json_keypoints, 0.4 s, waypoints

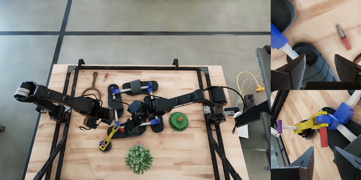R -73 59 114, -30 67 -68, 59 -43 -68, 25. L -7 206 103, 17 -12 -98, 41 91 -4, 39. Camera -294 14 1054, 43 0 -90, 1 -100 0
{"right": {"points": [-36.6, -21.4, 196.2, -86.1, 68.2, 129.7, -59.9, 48.9, 99.2]}, "left": {"points": [-27.3, 219.4, 220.5, 5.5, 232.3, 102.0, -18.8, 178.7, 104.1]}}

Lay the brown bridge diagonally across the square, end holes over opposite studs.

{"right": {"points": [-36.6, -21.3, 196.3, -86.4, 68.6, 130.2, -59.7, 48.9, 99.0]}, "left": {"points": [137.2, 272.2, 206.5, 150.1, 297.2, 86.1, 139.2, 238.7, 87.5]}}
